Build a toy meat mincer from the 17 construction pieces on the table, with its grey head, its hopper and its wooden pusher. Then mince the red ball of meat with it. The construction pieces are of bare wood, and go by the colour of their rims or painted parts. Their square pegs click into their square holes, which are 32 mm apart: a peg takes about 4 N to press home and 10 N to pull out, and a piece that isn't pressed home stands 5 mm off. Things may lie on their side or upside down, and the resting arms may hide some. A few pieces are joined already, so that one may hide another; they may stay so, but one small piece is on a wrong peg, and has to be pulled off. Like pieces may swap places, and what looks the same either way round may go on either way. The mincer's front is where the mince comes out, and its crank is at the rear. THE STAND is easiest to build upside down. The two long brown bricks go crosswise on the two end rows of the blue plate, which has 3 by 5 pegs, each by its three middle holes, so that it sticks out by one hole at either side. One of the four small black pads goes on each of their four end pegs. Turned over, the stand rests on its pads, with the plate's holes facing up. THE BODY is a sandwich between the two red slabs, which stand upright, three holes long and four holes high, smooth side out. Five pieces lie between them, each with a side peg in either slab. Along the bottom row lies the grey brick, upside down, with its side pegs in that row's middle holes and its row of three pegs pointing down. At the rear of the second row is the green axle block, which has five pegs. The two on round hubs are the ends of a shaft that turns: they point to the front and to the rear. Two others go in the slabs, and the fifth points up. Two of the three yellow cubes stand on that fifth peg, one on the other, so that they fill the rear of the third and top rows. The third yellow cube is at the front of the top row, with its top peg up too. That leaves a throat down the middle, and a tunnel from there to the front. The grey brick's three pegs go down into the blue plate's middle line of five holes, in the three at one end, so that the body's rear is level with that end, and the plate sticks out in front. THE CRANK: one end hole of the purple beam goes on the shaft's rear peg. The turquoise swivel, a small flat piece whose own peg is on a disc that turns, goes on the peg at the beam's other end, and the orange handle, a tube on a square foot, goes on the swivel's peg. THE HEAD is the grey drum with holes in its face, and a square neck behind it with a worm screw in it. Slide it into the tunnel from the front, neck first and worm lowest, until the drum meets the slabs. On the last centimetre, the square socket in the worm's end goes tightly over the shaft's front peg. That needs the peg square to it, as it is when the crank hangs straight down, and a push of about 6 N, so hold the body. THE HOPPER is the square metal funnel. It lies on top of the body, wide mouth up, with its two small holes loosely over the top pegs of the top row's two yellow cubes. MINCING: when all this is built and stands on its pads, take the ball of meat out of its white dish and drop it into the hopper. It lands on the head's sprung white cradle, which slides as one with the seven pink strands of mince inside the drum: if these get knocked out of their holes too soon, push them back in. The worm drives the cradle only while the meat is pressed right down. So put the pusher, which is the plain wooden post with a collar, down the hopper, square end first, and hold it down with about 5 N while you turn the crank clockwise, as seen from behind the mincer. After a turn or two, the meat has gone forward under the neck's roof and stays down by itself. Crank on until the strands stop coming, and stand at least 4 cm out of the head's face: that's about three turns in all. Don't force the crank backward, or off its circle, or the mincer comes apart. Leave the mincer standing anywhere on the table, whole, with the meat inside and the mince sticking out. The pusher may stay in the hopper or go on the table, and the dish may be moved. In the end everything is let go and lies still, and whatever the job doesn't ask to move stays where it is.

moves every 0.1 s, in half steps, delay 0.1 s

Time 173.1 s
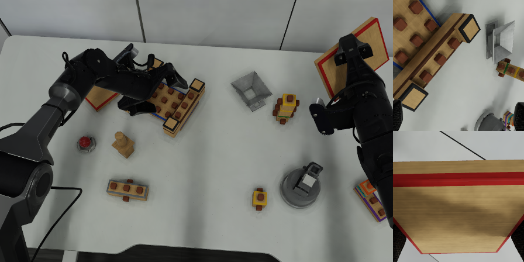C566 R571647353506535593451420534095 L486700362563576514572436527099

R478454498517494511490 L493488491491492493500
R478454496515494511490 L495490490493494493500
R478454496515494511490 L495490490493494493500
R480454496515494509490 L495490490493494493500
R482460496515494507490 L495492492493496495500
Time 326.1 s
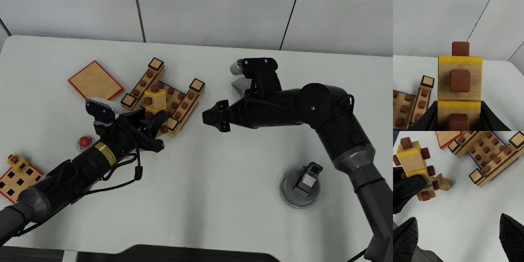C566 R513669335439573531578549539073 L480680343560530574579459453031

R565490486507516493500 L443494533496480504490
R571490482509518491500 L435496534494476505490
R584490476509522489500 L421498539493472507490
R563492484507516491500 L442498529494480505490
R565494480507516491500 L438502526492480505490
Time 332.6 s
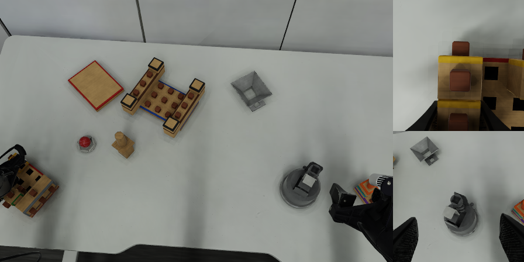C566 R573672300493567574598519492073 L388726312482598513556499583031

hold
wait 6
L502500502
hold
hold
hold
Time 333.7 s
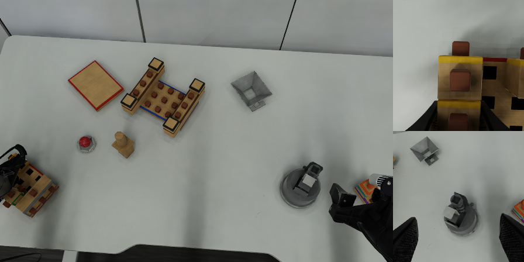C566 R573672300493567574598519492073 L388726313482597513556499583031

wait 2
L502506498
L504510496496500500490
L504512496
L503514494494500499490
L502514496498500498490
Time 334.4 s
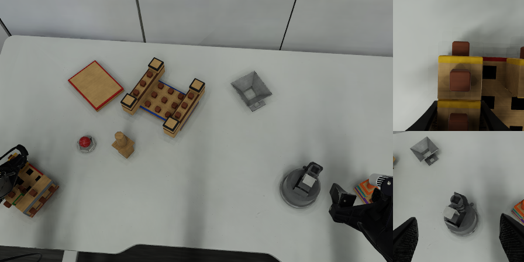C566 R573672300493567574598519492073 L388726313481597513556500583031

L500512498502500500490
L500508498
L500508498
L500506498
L500504498
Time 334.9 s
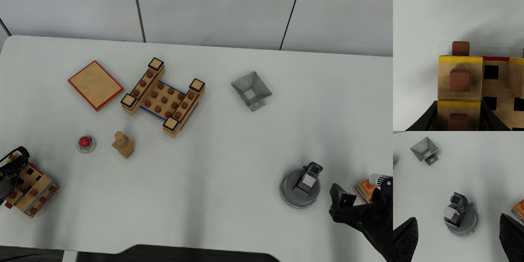C566 R573672300493567574598519492073 L389727313481597514557499582031

L500504498
L500504498
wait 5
L501508492496500498490
L505516486494500497490
L506522479490500497490
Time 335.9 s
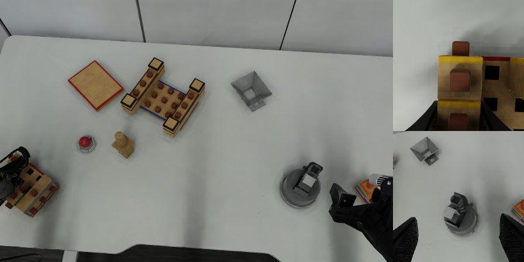C566 R573672300493567574598519492073 L389728312481597514557499582031

L510528475488500495490
L510526475488498495490
L511530471486498495490
L513534467485498493490
L513536463483498493490
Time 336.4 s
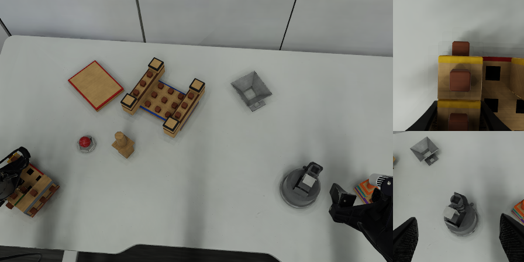C566 R573672300493567574598519492073 L389729312481597513556499583031

L514538459481498492490
L514538459481498494490
L516540456481498492490
L516538456481498492490
L516538458481498492490
L514536459481498494490
L514536459481498494490
L514536459481498494490
L514536459481498492490
L516536458481498492490
L516536458481498492490
L514536459481498494490
L511526469488500495490
L506514481492500497490
L503506494496500498490
L500500502500500500490
L500504498498500500521
L502504496498500500521
L502504496498500498518
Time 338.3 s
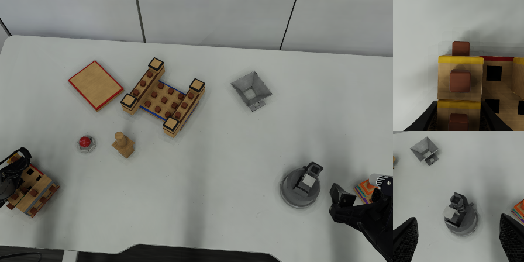C566 R573672300493567574598519492073 L389729312482598512556500583041

hold
hold
hold
hold
L504476498
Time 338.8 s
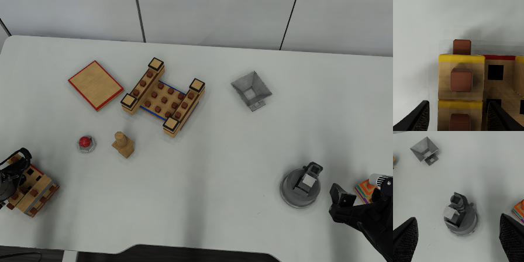C566 R573672300493567574598519492073 L389730312482598512557500582051

L506450495
L507430530500502504500
L508422564503504506500
L510438587505506508540
L512456593505506508540
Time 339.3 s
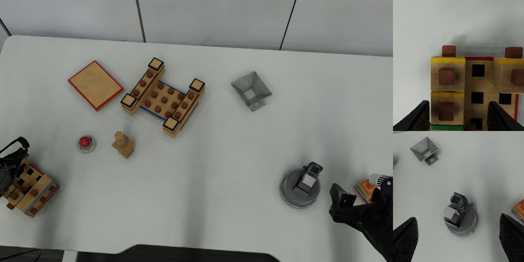C566 R573672300493567574598519492073 L390721317481597512558501582058

L512476587503506506534
L516484585501506508515
L518486587503506508505
L520486587503506510500
L526488586505506510500
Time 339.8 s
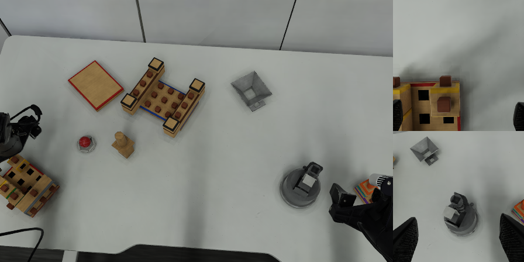C566 R573672300493567574598519492073 L393717335478596515562502579099

L530490584505506510500
L531490584505506508500
L535492581505504508500
L539492581507504507500
L543492579507504509500
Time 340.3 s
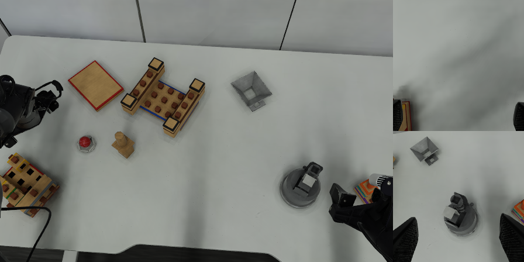C566 R573672300493567574598519492073 L400717353475595519566502576099

L547494576507504509500
L551494574509504509500
L552494570509504507500
L556494567509502507500
L560496565509502507500
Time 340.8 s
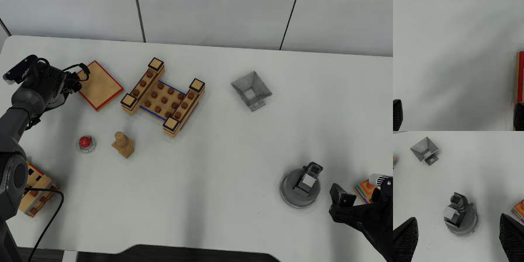C566 R573672300493567574598519492073 L412719369472592525569501573099

L562496563511502507500
L565498558511502507500
L565496554511502507500
L558496547511502507500
L545494536508502505500
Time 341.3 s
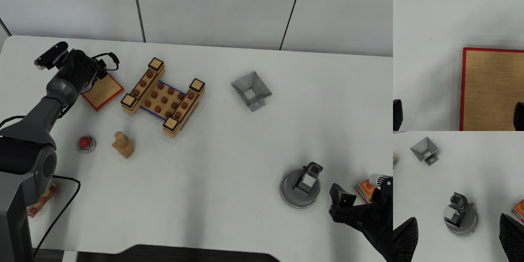C566 R573672300493567574598519492073 L424721380469590530570500571099

L531502529508500505500
L520506524507500505500
L514510521506498503500
L512506519506500503500
L510502519506500501500
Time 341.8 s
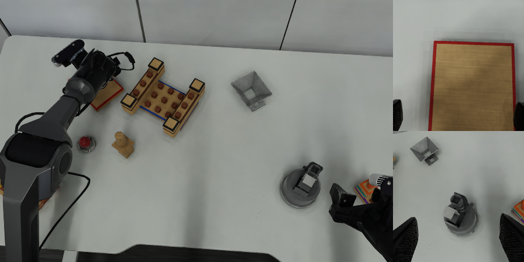C566 R573672300493567574598519492073 L430725384468589533571500571099

L510498517
L510498519506500501500
L512498517506500501500
L512498517506500503500
L509492515506500501500
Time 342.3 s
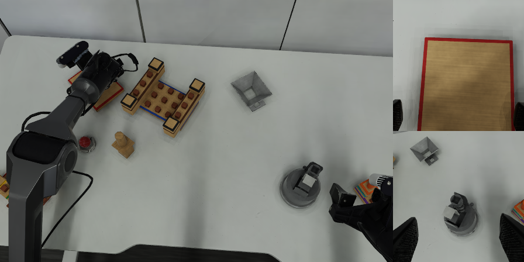C566 R573672300493567574598519492073 L432728386467589533571500571099

L505488514506500501500
L503484510
L503484510
L503484510
L503484510
L503486506
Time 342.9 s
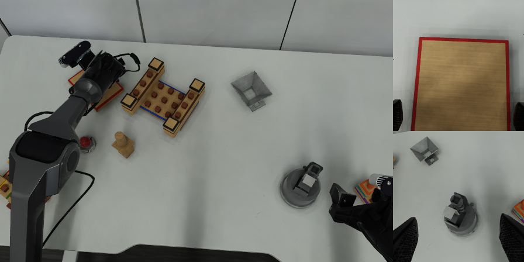C566 R573672300493567574598519492073 L432728387467588534571499571099

L502492504
L500494502
L500494500
L500496500
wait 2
L496508502
L494516505
L493522507
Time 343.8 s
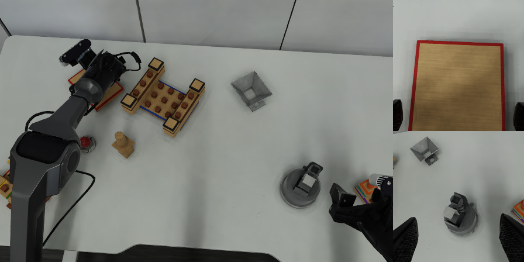C566 R573672300493567574598519492074 L432728388466587535571499571099

L493520507
L493524507
L493524507
L491526509
L491528507
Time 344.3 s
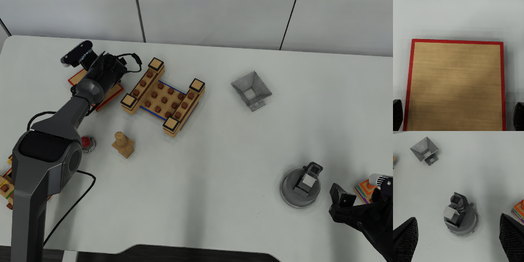C566 R573672300493567574598519492074 L433730388467587536571499570099

L489526507
L490520505
L490520505
L490520503
L492520501
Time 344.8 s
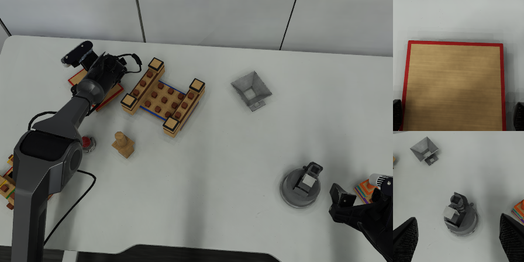C566 R573672300493567574598519492074 L432731389466587536571498570099

L492520501
L492520501
L492518501
L492518499
L494518499
L494518499
L497506494
L501496490
L503486488
L507478483
L507480483
L505480486
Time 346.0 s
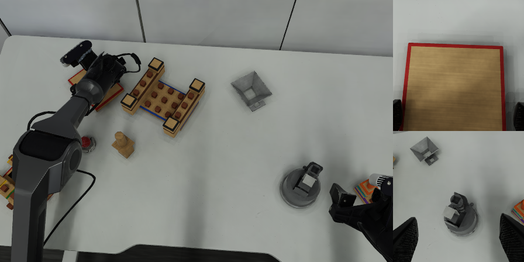C566 R573672300493567574598519492074 L432731389466587536571498570099

L505480490
L507478491
L507478493
L507478493
L503482494
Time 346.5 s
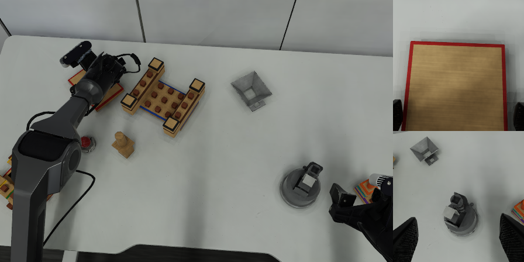C566 R573672300493567574598519492074 L432730389467587536571498570099

L502490496
L502496496
L504502498
L504502498
hold
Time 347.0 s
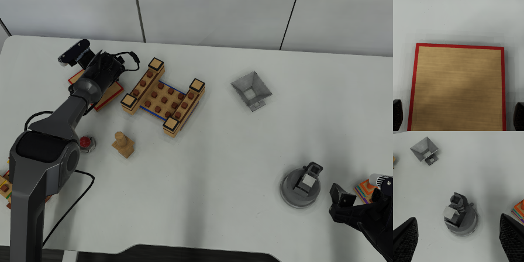C566 R573672300493567574598519492074 L432728388467587536571498571099

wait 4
L496508504
L494516505
L493520507
L492520505
L492522505
L491522509
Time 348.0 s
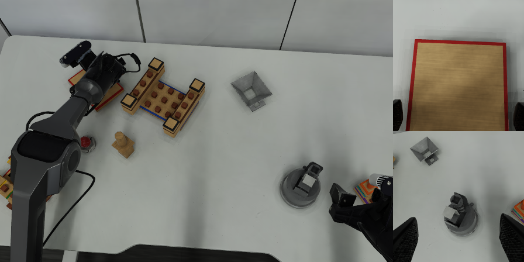C566 R573672300493567574598519492074 L432730388467587535571499571099

L491524509
L489524509
L489518509
L489514509
L489510507
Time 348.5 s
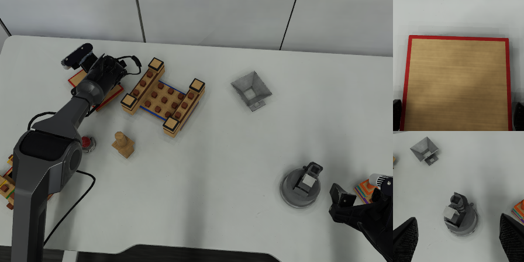C566 R573672300493567574598519492074 L432733388467588535571499570099

L491508507
L491506507
L491506507
L493506507
L494504505
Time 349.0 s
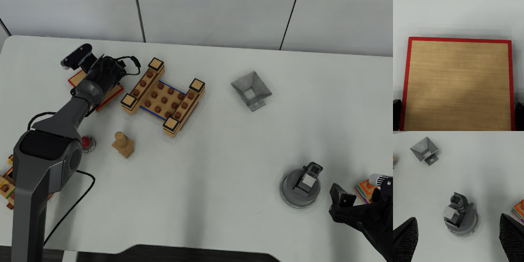C566 R573672300493567574598519492074 L431733389467588535571499570099

hold
L500496504
L500496502
L502496502
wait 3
L500498500500500500460
L500498500500500500460
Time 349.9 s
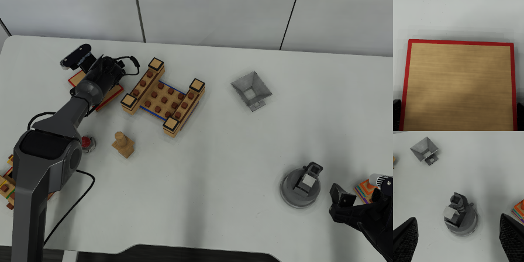C566 R573672300493567574598519492074 L431734389467587535571499570097

L500500500498500500460
L500500500498500500460
L500498500498500500460
hold
hold
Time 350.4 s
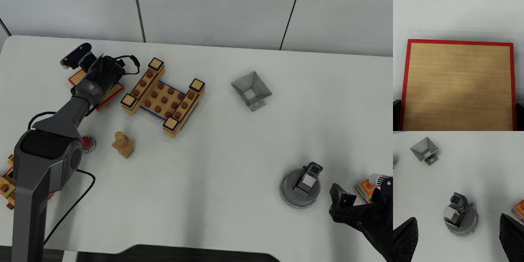C566 R573672300493567574598519492074 L431734390467587536571498570095

hold
hold
hold
hold
hold
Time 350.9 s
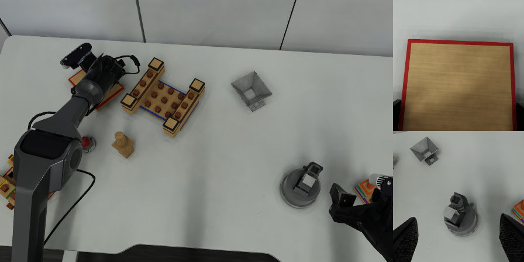C566 R573672300493567574598519492074 L431734389467588535571499570095

L500478498
L498456498
L476430480502498502490
L457408466504494502490
L441416449504492502490
L437436443502492502490
